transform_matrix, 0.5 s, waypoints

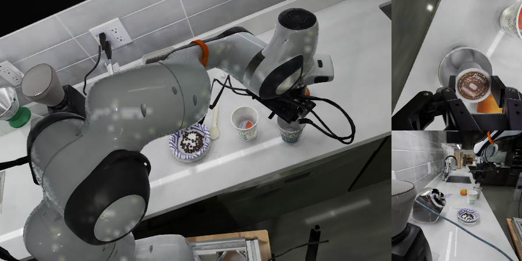R 392 -399 169, 1 2 -100, 77 63 2, 48. Camera -46 -298 925, 48 20 -85, -5 -97 -26
matrix: -0.633 0.774 0.008 0.392 0.774 0.633 0.020 -0.399 0.010 0.019 -1.000 0.169; gripper: 0.048

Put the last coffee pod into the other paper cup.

matrix: -0.635 0.772 0.002 0.394 0.772 0.635 -0.007 -0.406 -0.007 -0.003 -1.000 0.129; gripper: 0.038
